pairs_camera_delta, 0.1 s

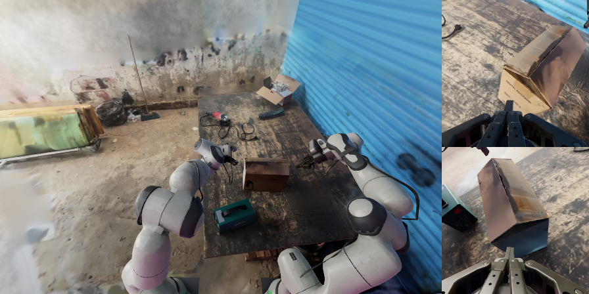R 492 125 1110, -63 49 60, 37 -49 79, 0. L 101 104 1151, 64 34 69, 56 40 -72, 0. Camera 1149, -2 -70 -72

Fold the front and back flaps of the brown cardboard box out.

R: position x=-2 y=-4 z=+12 rotation rx=+0.4 ry=-2.4 rz=-1.1 grip=+1 | L: position x=+12 y=-6 z=+8 rotation rx=+0.2 ry=+2.7 rz=+0.2
